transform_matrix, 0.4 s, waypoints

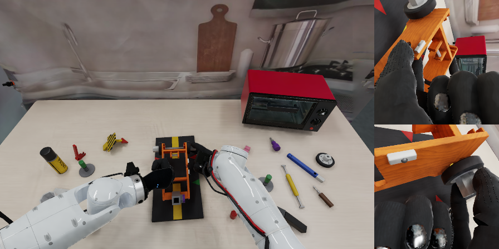R 559 -27 71, 86 49 11, -4 -15 99, 18, tips -1 -141 190, 4 -169 185, -4 -127 90, 6 -125 86, 10 -127 69. L 462 78 78, 75 16 -64, 28 -96 9, 1, tips -9 154 183, -12 156 173, -11 134 94, -1 132 79, 10 126 67. Camera 93 -15 699, 68 1 -73, 0 -100 -2
right matrix: -0.500 -0.040 0.865 0.559 0.859 -0.148 0.490 -0.027 0.108 0.988 0.109 0.071; gripper: 0.018; thumb: -0.001 -0.141 0.190; index: 0.004 -0.169 0.185; middle: -0.004 -0.127 0.090; ring: 0.006 -0.125 0.086; little: 0.010 -0.127 0.069
left matrix: 0.594 0.281 0.754 0.462 0.245 -0.956 0.164 0.078 0.766 0.087 -0.637 0.078; gripper: 0.001; thumb: -0.009 0.154 0.183; index: -0.012 0.156 0.173; middle: -0.011 0.134 0.094; ring: -0.001 0.132 0.079; little: 0.010 0.126 0.067

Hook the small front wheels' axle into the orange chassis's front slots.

right matrix: -0.506 -0.038 0.862 0.554 0.856 -0.144 0.496 -0.026 0.105 0.989 0.105 0.068; gripper: 0.000; thumb: -0.002 -0.141 0.191; index: 0.004 -0.170 0.186
left matrix: 0.594 0.282 0.753 0.462 0.245 -0.956 0.164 0.078 0.766 0.087 -0.637 0.078; gripper: 0.000; thumb: -0.010 0.154 0.183; index: -0.012 0.157 0.173
